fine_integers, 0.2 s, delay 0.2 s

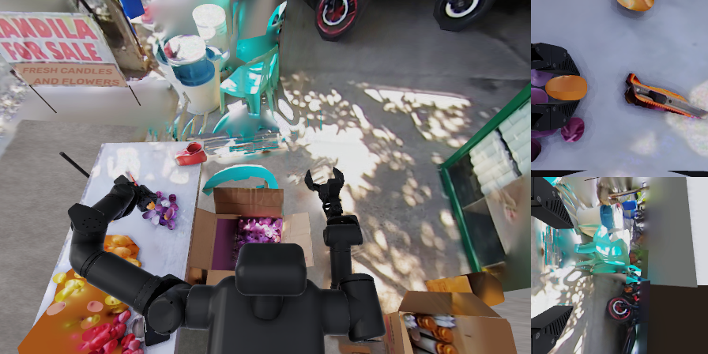R 591 -232 174, 96 14 -24, 15 -99 -1, 108. L 464 567 18, 13 17 -98, 80 -60 0, 37. Camera -39 3 1198, 49 1 -87, 2 -100 0
59120,-23227,17351,-23977,-1677,-18711,10780,46431,56745,1809,-27160,-13519,-2933,3727

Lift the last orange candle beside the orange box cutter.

59120,-23227,17350,-23977,-1677,-18711,10780,46501,57466,7212,-27150,-13540,-2948,2710
